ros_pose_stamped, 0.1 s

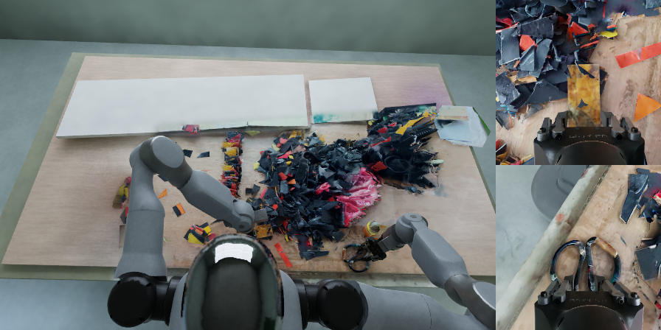R 194 -504 14, -16 27 -95, 87 50 0, 32. L 281 -55 15, 4 -21 -98, -98 -21 0, 52. Camera -15 -10 1230, 46 -1 -89, 2 -100 2
right_pose: {position: {x: 0.1938, y: -0.5045, z: 0.0143}, orientation: {x: -0.496, y: -0.854, z: -0.078, w: 0.137}}
right_gripper: {position: 0.0320}
left_pose: {position: {x: 0.2810, y: -0.0552, z: 0.0149}, orientation: {x: 0.774, y: -0.624, z: 0.082, w: 0.068}}
left_gripper: {position: 0.0521}

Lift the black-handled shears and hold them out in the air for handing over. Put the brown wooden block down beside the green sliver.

right_pose: {position: {x: 0.1934, y: -0.5043, z: 0.0217}, orientation: {x: -0.496, y: -0.854, z: -0.078, w: 0.137}}
right_gripper: {position: 0.0000}
left_pose: {position: {x: 0.2802, y: -0.0539, z: 0.0224}, orientation: {x: 0.776, y: -0.622, z: 0.082, w: 0.068}}
left_gripper: {position: 0.0113}
